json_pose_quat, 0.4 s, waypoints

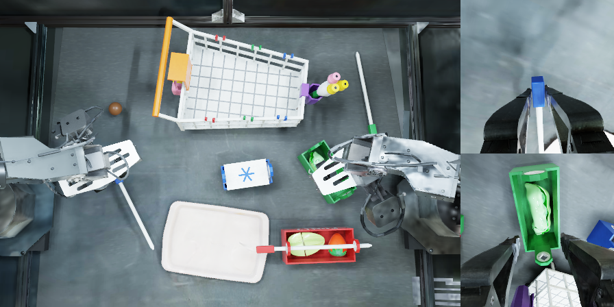R 76 -217 103, 0 0 -100, -45 89 0, 44. L 63 232 54, 1 0 -100, 47 -88 1, 13. Camera 0 1 862, 14 -1 -99, 0 -100 1
{"right": {"position": [0.076, -0.217, 0.103], "rotation": [0.000, -0.233, 0.972, -0.001], "gripper": 0.044}, "left": {"position": [0.063, 0.232, 0.054], "rotation": [0.001, 0.971, 0.241, 0.007], "gripper": 0.013}}

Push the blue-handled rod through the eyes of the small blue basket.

{"right": {"position": [0.076, -0.216, 0.103], "rotation": [-0.001, 0.228, 0.974, 0.000]}, "left": {"position": [0.056, 0.231, 0.059], "rotation": [-0.015, 0.930, 0.368, -0.026], "gripper": 0.000}}
